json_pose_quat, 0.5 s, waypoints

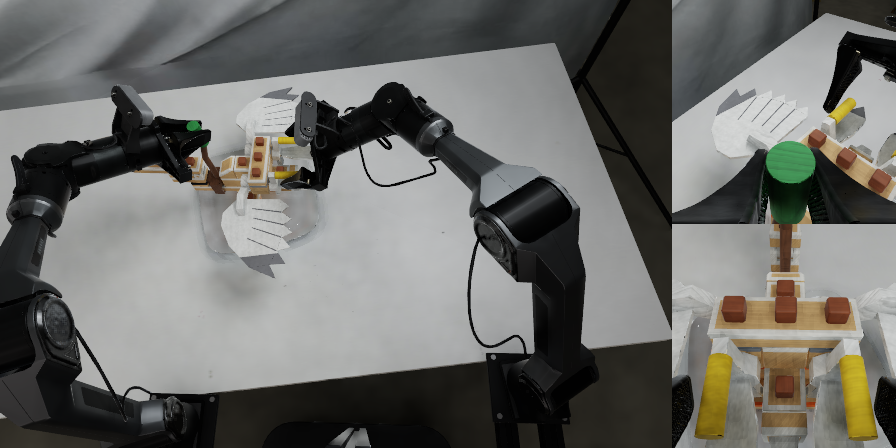R 412 56 169, 11 80 -59, 99 -14 0, 98. L 433 195 244, 50 -75 -43, -83 -56 3, 19. Camera -20 -13 840, 40 1 -92, -11 -99 -6
{"right": {"position": [0.412, 0.056, 0.169], "rotation": [0.296, -0.673, -0.585, -0.341], "gripper": 0.098}, "left": {"position": [0.433, 0.195, 0.244], "rotation": [0.259, 0.751, -0.391, 0.465], "gripper": 0.019}}

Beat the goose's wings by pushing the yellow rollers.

{"right": {"position": [0.414, 0.054, 0.163], "rotation": [0.296, -0.674, -0.586, -0.338], "gripper": 0.100}, "left": {"position": [0.433, 0.194, 0.242], "rotation": [0.263, 0.751, -0.388, 0.465], "gripper": 0.000}}
